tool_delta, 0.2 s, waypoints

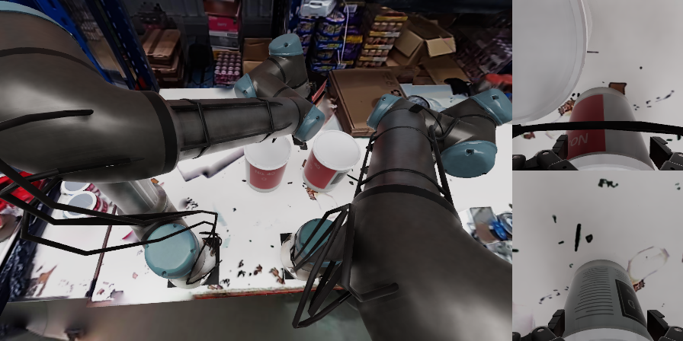R 367 573 382, -38 91 17, -41 0 -91, 88. L 195 572 461, 39 91 -18, 41 0 91, 88. Camera 757, 3 86 51, 100 -3 0

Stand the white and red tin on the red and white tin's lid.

R500500546500500500500 L501499546500500500500
